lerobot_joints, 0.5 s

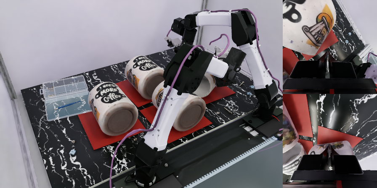R joints 12 126 111 -68 -6 2, 405 -201 93, 9 11 -99, 22 -97 -9, 0. L joints -77 119 88 -6 -26 -35, 184 -223 116, 59 -60 -55, -58 -78 23, 0. Camera -424 576 752, 69 -41 -60, -52 -85 0
{"right_j1.pos": 12.0, "right_j2.pos": 126.3, "right_j3.pos": 111.2, "right_j4.pos": -67.8, "right_j5.pos": -5.7, "right_j6.pos": 1.7, "right_grip.pos": 0, "left_j1.pos": -76.9, "left_j2.pos": 119.3, "left_j3.pos": 87.7, "left_j4.pos": -6.0, "left_j5.pos": -26.1, "left_j6.pos": -34.7, "left_grip.pos": 0}

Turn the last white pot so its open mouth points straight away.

{"right_j1.pos": 12.6, "right_j2.pos": 126.4, "right_j3.pos": 112.5, "right_j4.pos": -69.2, "right_j5.pos": -5.3, "right_j6.pos": 0.8, "right_grip.pos": 0, "left_j1.pos": -77.4, "left_j2.pos": 121.2, "left_j3.pos": 86.6, "left_j4.pos": -4.4, "left_j5.pos": -28.4, "left_j6.pos": -35.0, "left_grip.pos": 0}
